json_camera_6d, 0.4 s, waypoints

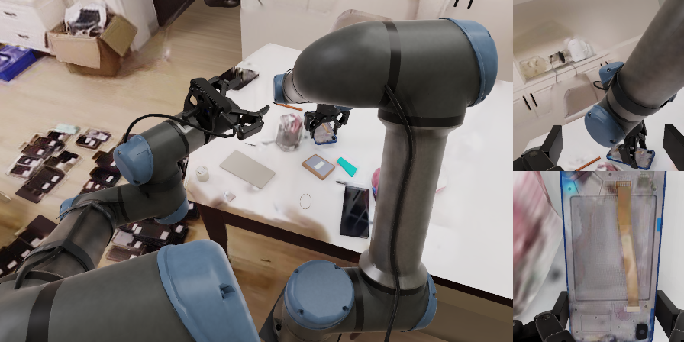R 226 -125 1113, 1 63 78, 98 -15 11, 75. L -6 -168 722, 67 -51 54, 69 70 -18, 87. Camera 818, -1 -62 -78
{"right": {"position": [0.226, -0.125, 1.113], "rotation": [-0.188, -0.763, 0.618, 0.982, -0.153, 0.109], "gripper": 0.075}, "left": {"position": [-0.006, -0.168, 0.722], "rotation": [0.285, -0.493, -0.822, 0.687, 0.703, -0.183], "gripper": 0.087}}

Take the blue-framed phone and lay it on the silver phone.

{"right": {"position": [0.226, -0.179, 1.048], "rotation": [-0.188, -0.766, 0.614, 0.982, -0.154, 0.109], "gripper": 0.035}, "left": {"position": [-0.007, -0.168, 0.722], "rotation": [0.285, -0.493, -0.822, 0.687, 0.704, -0.183], "gripper": 0.088}}
